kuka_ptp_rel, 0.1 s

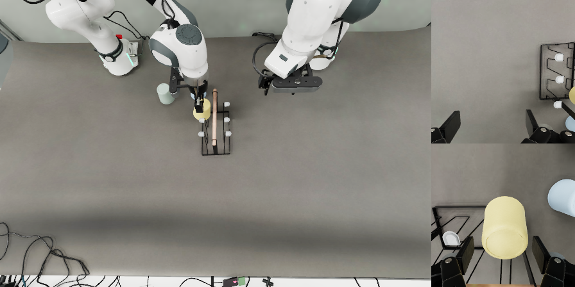R joints 28 15 26 -121 -10 133 152, 335 -58 158, 1 0 -100, -100 1 -1, 76. L joints 38 -27 -66 -121 -25 108 -17, 403 219 330, 0 0 -100, 0 -100 0, 85. Camera 798 34 936, -34 -4 -94, 0 100 -4

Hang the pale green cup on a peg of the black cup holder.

R: PTP_REL {A1 0.09, A2 -1.12, A3 -0.03, A4 1.00, A5 0.93, A6 -2.14, A7 -0.79}
R: GRIP(88.4)
L: GRIP(85.1)
